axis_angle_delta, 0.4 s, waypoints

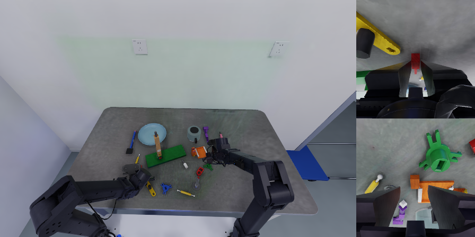R 393 -239 43, 47 14 -87, -27 96 1, 40. L 268 182 19, 61 10 -78, -16 99 1, 13. Camera -75 -39 849, 70 1 -71, 2 -100 0

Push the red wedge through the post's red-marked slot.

right position: 0.0 0.0 0.0; gripper: 3.9
left position: -1.6 -0.9 3.8; rotation: -0.13 0.33 0.94 3.3; gripper: 0.0
